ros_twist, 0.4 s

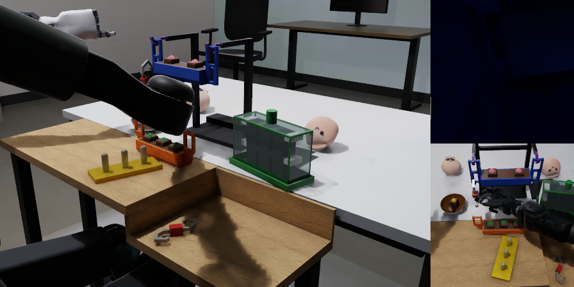R 537 112 149, -2 100 -1, 98 2 -17, 4, tips -4 100 166, -3 126 180, -15 93 120, -33 96 122, -55 97 119. L 530 294 282, 89 43 -16, 44 -90 1, 42, tips -1 106 160, -1 171 167, 8 104 106, 27 105 107, 46 109 110. Camera -155 -801 418, 67 66 -34, 70 -72 -1

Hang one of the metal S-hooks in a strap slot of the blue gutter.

right_twist: {linear: {x: 0.030, y: -0.006, z: 0.005}, angular: {x: -0.02, y: 0.00, z: -0.02}}
right_gripper: {position: 0.000}
right_thumb: {thumb_x: 0.000, thumb_y: 0.000, thumb_z: 0.000}
right_index: {index_x: 0.000, index_y: 0.000, index_z: 0.000}
right_middle: {middle_x: 0.000, middle_y: 0.000, middle_z: 0.000}
right_ring: {ring_x: 0.000, ring_y: 0.000, ring_z: 0.000}
right_little: {little_x: 0.000, little_y: 0.000, little_z: 0.000}
left_twist: {linear: {x: 0.000, y: 0.000, z: 0.000}, angular: {x: 0.00, y: 0.00, z: 0.00}}
left_gripper: {position: 0.047}
left_thumb: {thumb_x: 0.000, thumb_y: 0.000, thumb_z: 0.000}
left_index: {index_x: 0.000, index_y: 0.000, index_z: 0.000}
left_middle: {middle_x: 0.000, middle_y: 0.000, middle_z: 0.000}
left_ring: {ring_x: 0.000, ring_y: 0.000, ring_z: 0.000}
left_little: {little_x: 0.000, little_y: 0.000, little_z: 0.000}
